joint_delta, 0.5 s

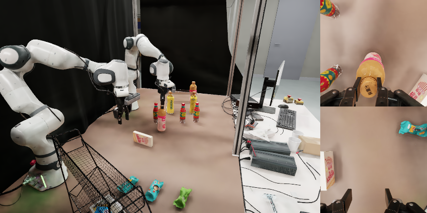R joints -5 -31 44 -140 22 115 38, 304 -237 271, -1 -1 -100, -25 -97 1, 60. L joints -9 8 -33 -119 5 124 -60, 430 163 215, -2 -1 -100, 28 -96 0, 30. Camera 810 -1182 805, -26 88 -39, 96 28 0

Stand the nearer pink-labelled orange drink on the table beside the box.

R500500500500500500500501 L498510503500522514490540
